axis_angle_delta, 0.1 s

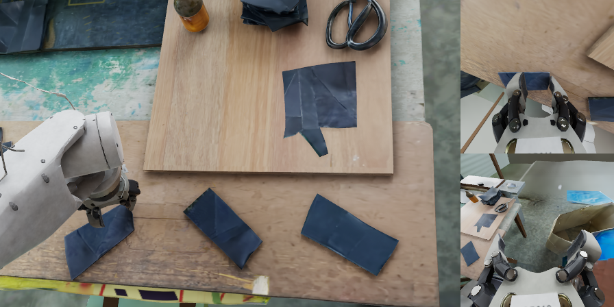R 453 -354 283, 93 23 -28, 24 -97 -1, 126. L 394 434 17, -8 22 -97, 37 -90 -24, 46. Camera 165 5 885, 34 24 -91, 8 -97 -23

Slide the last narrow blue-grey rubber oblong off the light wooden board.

left position: -0.8 0.6 -0.2; rotation: 0.56 0.73 -0.40 0.4; gripper: 4.5
